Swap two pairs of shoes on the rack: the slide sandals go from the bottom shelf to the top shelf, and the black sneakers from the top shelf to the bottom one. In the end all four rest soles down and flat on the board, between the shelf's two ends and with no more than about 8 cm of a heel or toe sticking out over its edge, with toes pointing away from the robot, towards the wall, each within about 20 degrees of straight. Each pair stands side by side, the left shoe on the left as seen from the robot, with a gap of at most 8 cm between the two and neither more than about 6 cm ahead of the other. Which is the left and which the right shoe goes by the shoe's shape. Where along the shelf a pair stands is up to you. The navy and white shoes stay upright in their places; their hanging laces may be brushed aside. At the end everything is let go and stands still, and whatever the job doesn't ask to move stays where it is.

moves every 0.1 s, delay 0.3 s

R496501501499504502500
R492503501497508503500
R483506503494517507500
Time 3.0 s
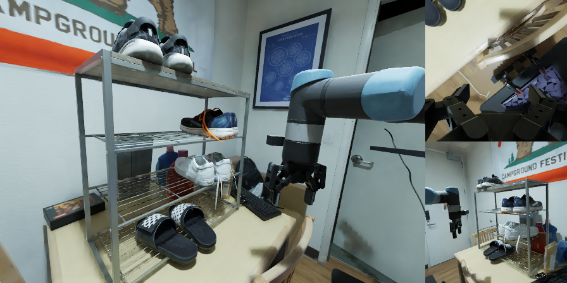C510 R552559338499600500599501515085

R477509504491523509500
R467513506488533513500
R462515506486537515500
R459517507485541516500
R459517507484541516500
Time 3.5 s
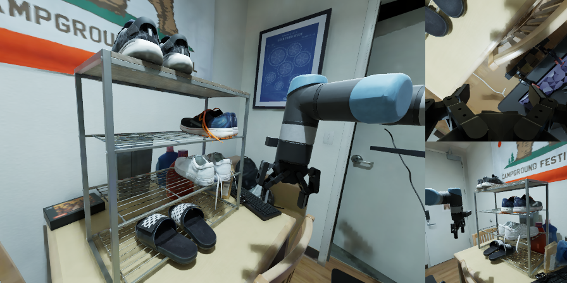C510 R546560339489599494599510493085

R459518508484542516500
R459517508484542516500
R459517508484542516500
R459517507484541516500
R459518507484541517500
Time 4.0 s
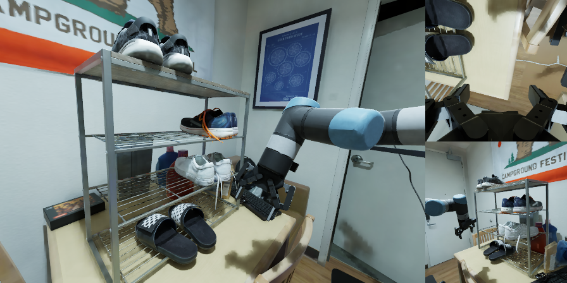C510 R529566342461592489575524438085

R460518507485541517500
R460518507484541516500
R460518506484540516500
R464517506485536514500
R468516505487533513500
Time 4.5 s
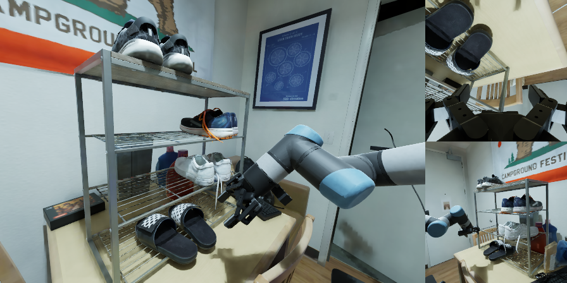C510 R510572347435576504514517402085

R476513504490525510500
R481512502492520508500
R488508501494513505500
R491507501495511503500
R496504500497506501500
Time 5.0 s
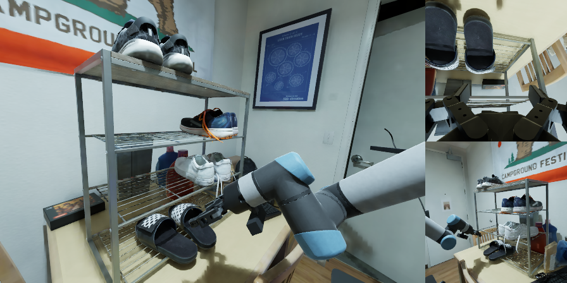C510 R493578351428562530456492410085

R498504499
R500502499
hold
hold
hold
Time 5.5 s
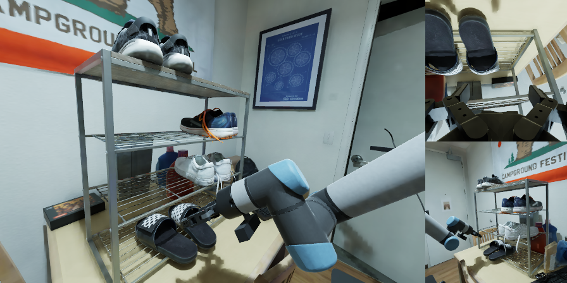C510 R490580351429561536446486417085

R497506502499499501460
R493510506498499501460
R482523515495499503460
R475532522493499504463
R469540527491499506479
R468540527491499506487
R472535524492499505500
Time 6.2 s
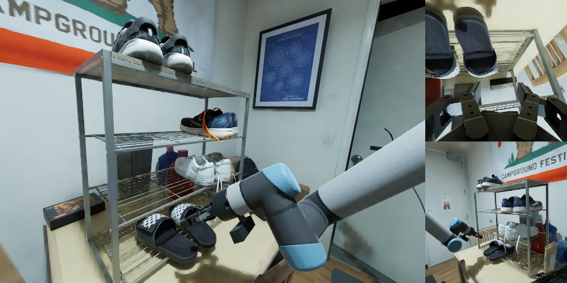C510 R486585354428561533447482417049

R477529520493499504500
R486519514496499503500
R491513509497500502500
R497506504
R499502502
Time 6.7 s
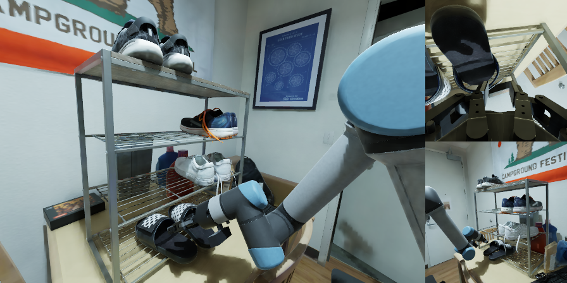C510 R474601365422558524451468419032

hold
hold
R494505502
R489509504
R476518507
R467524508
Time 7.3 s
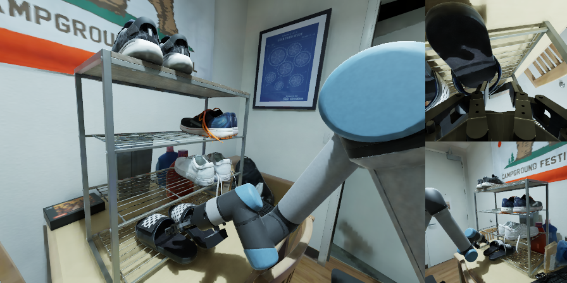C510 R472603366422558523451466420032

R464526508
R468522508
R474517507
R476514506
R482511504
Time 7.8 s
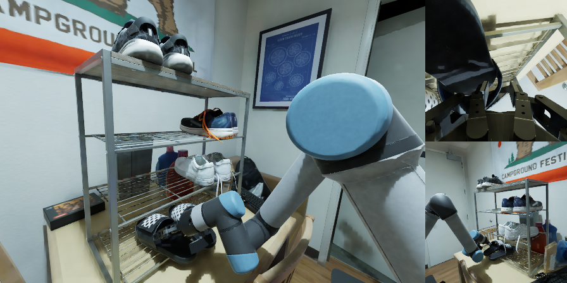C510 R460611370422558523451466420032

R486508503
R493505501
R497503500
R500502499
R500502499
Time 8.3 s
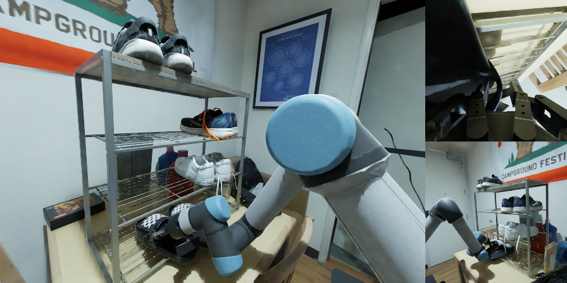C510 R451616372422558523451466420032

hold
R500501499500499500468
R500501500500499500468
R500500500500499500468
R500500501500500500483
R501500501500500500488
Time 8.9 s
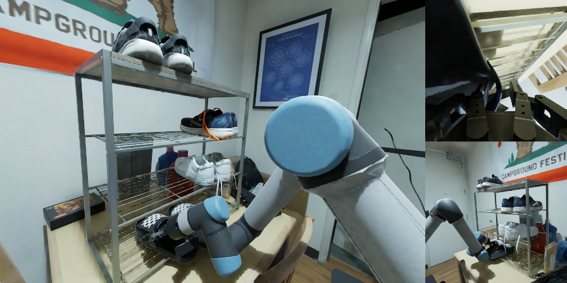C510 R451617372422558523452466419024

R501500501500500500489
R505496496500500500489
R509492492
R521483483
R528476476
R541469466499501498490
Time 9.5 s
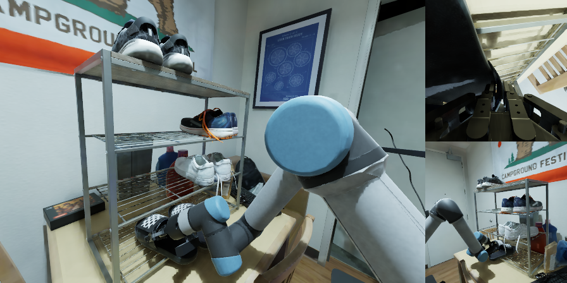C510 R452616371421558522452466419011

R547468461498502497490
R556468456496503495490
R558469454496504495490
R560469453495504494490
R559469453495504494490
